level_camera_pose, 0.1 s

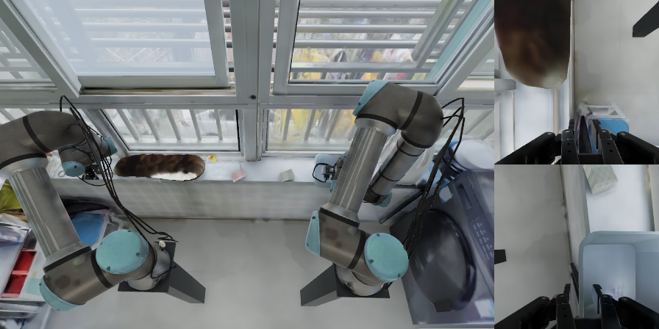R 412 1232 631, 2 99 15, 15 -15 98, 35. L -804 1228 684, 0 100 0, -3 0 -100, 28. Camera 1310, -2 86 52, 100 2 0
R603808408502599515515485598035 L299807421500600500497500400028

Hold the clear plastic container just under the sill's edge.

R603812409502599515515485598036 L300810426500600500497500400028
